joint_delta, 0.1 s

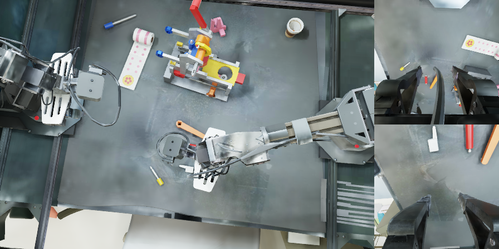R joints 16 21 -9 5 77 27, -152 -42 122, -8 -3 -100, 98 -19 -7, 38. L joints -16 -40 31 4 86 -18, -37 284 245, 1 -23 -97, 100 2 0, 48. Camera -196 22 919, 19 1 -98, 9 -100 1

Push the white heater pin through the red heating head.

R545547437437503596501 L500500500500500500501
